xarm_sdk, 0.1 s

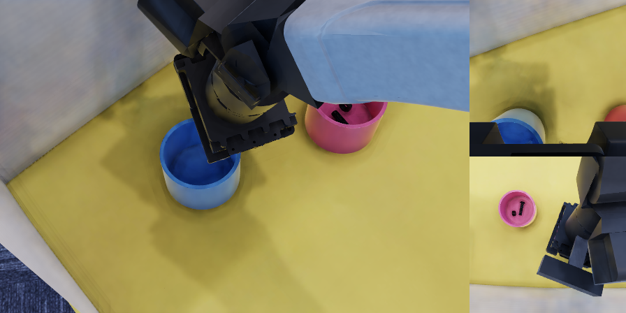R 324 33 42, 39 -15 -91, -32 -95 1, 33. Camera 121 214 555, 34 -30 -89, -64 -77 1
arm.set_servo_cartesian([323.7, 33.4, 41.7, 179.1, -24.5, -18.4])
arm.set_gripper_position(379)

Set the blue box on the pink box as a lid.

arm.set_servo_cartesian([323.3, 35.9, 42.4, 179.3, -24.7, -18.1])
arm.set_gripper_position(373)
